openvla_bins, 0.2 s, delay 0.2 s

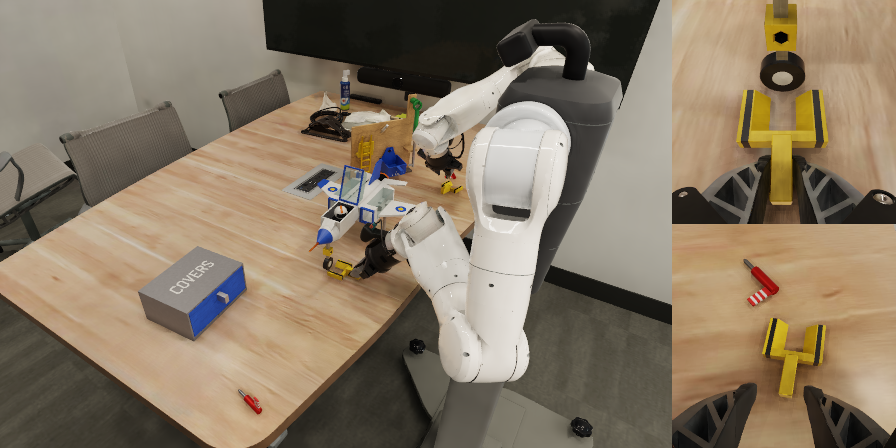R 344 -159 1427, 33 40 85, 77 40 -49, 34. L 48 124 1112, -58 43 69, 49 -49 72, 12. Camera 744, 0 -83 -56

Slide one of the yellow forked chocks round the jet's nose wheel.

130 131 131 124 139 132 103 128 128 128 128 128 128 0
